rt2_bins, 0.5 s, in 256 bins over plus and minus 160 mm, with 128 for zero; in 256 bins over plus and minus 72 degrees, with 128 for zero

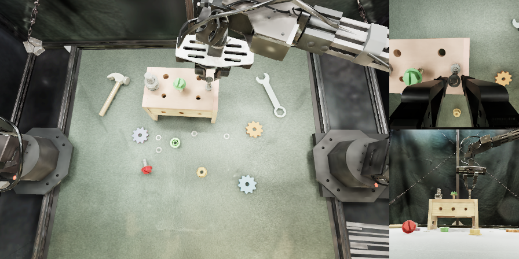R 191 -57 197, 8 7 -99, -7 -99 -7, 18. L 0 335 260, -1 -20 -98, 100 -1 -1, 49. Camera -58 -45 645, 25 5 -97, 2 -100 -5

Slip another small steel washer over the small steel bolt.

0 129 128 121 120 119 134 241 128 128 128 128 128 128 38
